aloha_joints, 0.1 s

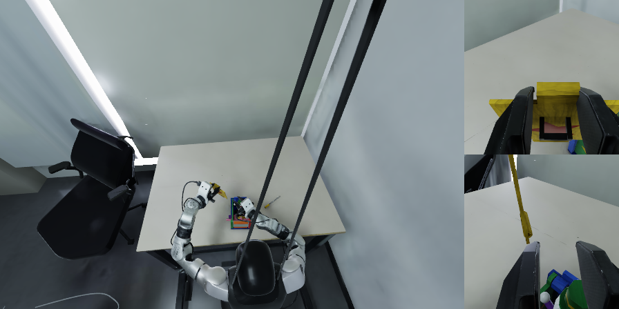R joints -52 -32 35 -19 56 33 -25, 366 29 198, 81 58 -13, 59 -80 11, 22. L joints -73 66 -24 10 -66 49 -23, 407 126 286, 74 -61 -28, -65 -76 -4, 28. Camera -77 75 1094, 65 -4 -76, -9 -100 -2
[-1.280, 1.154, -0.418, 0.172, -1.145, 0.855, -0.403, 0.34, -0.912, -0.559, 0.602, -0.329, 0.984, 0.583, -0.435, 0.27]

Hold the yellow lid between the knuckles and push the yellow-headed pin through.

[-1.371, 1.029, -0.408, 0.150, -1.254, 1.041, -0.077, 0.25, -0.740, -0.551, 0.494, -0.459, 1.050, 0.540, -0.671, 0.28]
